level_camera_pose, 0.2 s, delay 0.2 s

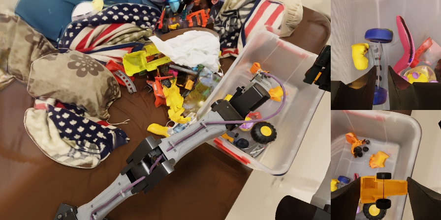R 437 513 325, 30 59 75, 93 1 -38, 67. L 263 715 327, 45 65 61, 77 7 -64, 17. Camera 770, -1 92 40, 100 1 0
R609628331530559575593501462067 L566679332545565561577507436017

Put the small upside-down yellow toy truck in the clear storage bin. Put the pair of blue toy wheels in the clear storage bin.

R609628331530559575593501462027 L565663330543562566579509440017
